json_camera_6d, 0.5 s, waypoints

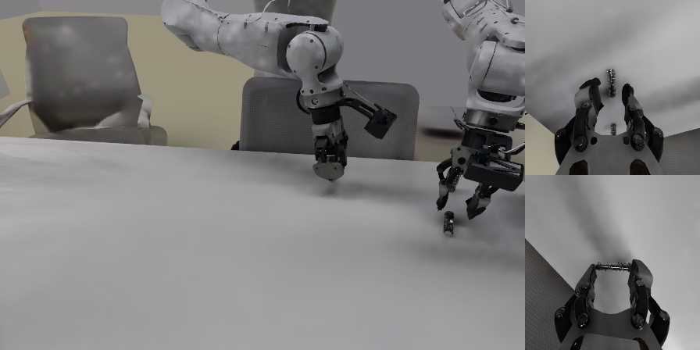R 158 -10 694, 26 89 37, -53 46 -71, 59. L 353 61 596, -19 94 27, -88 -29 39, 35. Camera 417, 2 -83 -55
{"right": {"position": [0.158, -0.010, 0.694], "rotation": [0.805, 0.011, -0.594, -0.532, 0.458, -0.712], "gripper": 0.059}, "left": {"position": [0.353, 0.061, 0.596], "rotation": [-0.446, 0.167, -0.879, -0.875, -0.287, 0.389], "gripper": 0.035}}

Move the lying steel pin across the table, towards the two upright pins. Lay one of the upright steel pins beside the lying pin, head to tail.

{"right": {"position": [0.181, -0.010, 0.698], "rotation": [0.819, -0.005, -0.574, -0.508, 0.460, -0.728], "gripper": 0.049}, "left": {"position": [0.353, 0.060, 0.596], "rotation": [-0.446, 0.167, -0.879, -0.875, -0.287, 0.389], "gripper": 0.036}}
